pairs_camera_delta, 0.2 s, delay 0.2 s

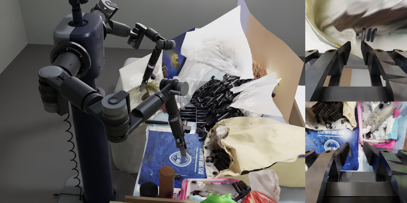R 135 211 1556, 25 81 52, -10 56 -82, 36. L -69 -85 2249, -33 72 61, -12 61 -79, 26. Camera 1273, 0 -83 -56

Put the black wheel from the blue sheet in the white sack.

R: position x=+0 y=+0 z=+0 grip=+3 | L: position x=+11 y=-18 z=-16 rotation rx=-0.1 ry=+0.1 rz=+0.1 grip=+2
